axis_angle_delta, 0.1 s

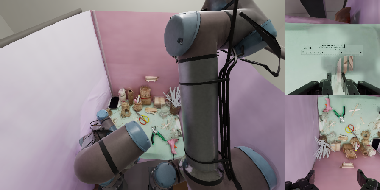R 370 -237 720, 46 -2 -89, 3 100 -1, 88. L 308 243 39, 0 0 -100, 7 100 0, 22. Camera -127 -34 987, 70 0 -71, 2 -100 1

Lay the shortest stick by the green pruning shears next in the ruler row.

right gripper: 8.8
left position: 4.2 -2.9 0.9; rotation: -0.12 0.01 0.99 3.1; gripper: 2.2
